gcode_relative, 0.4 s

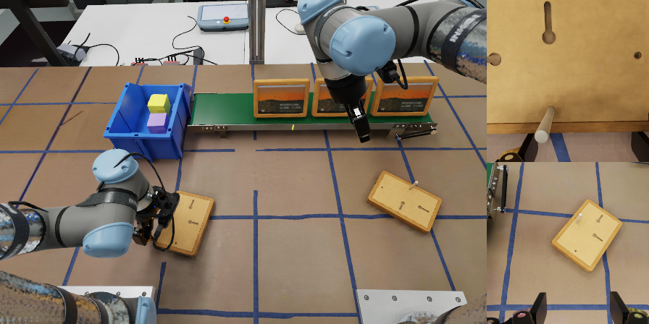R 443 -263 229, -18 -45 -87, -98 0 20, 61. L 286 270 8, 0 0 -100, -97 24 0, 88. Camera 3 -7 746, 56 4 -83, 2 -100 -4

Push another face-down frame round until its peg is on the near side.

T1 G91 G1 X-0.1 Y-0.4 Z0.4 A0.1 B0.0 C-0.2 S61.2
T2 G91 G1 X-24.3 Y-72.7 Z0.2 A-0.1 B0.1 C23.9 S87.6
